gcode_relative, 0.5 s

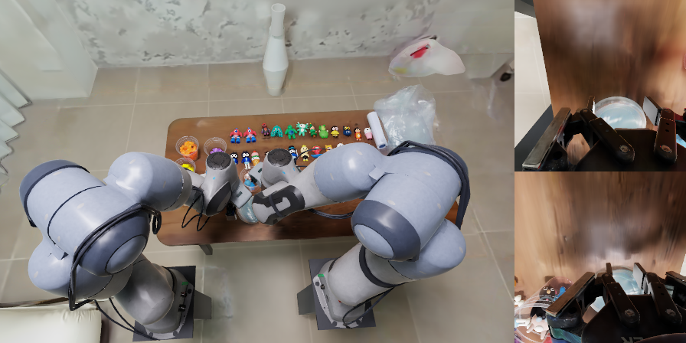R 276 -74 47, -4 5 -100, -100 0 4, 37. L 275 64 47, -3 -4 -100, 100 0 -3, 73. Camera -117 -1 1090, 46 -3 -89, -6 -100 0

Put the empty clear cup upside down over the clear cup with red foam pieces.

T1 G91 G1 X-0.3 Y-0.3 Z0.4 A0.0 B0.0 C0.0 S37.2
T2 G91 G1 X0.0 Y0.0 Z0.0 A0.0 B0.0 C0.0 S72.2
